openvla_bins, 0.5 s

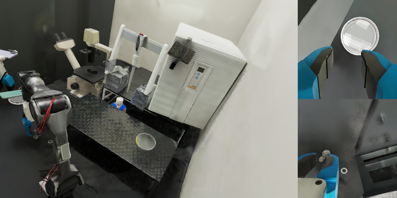R -559 163 830, -33 74 59, 71 -22 67, 26. L -798 -57 946, -27 59 77, 96 24 15, 44. Camera 782, 27 -79 -54

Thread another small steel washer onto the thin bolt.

165 140 101 132 124 123 43 128 128 128 128 128 128 71
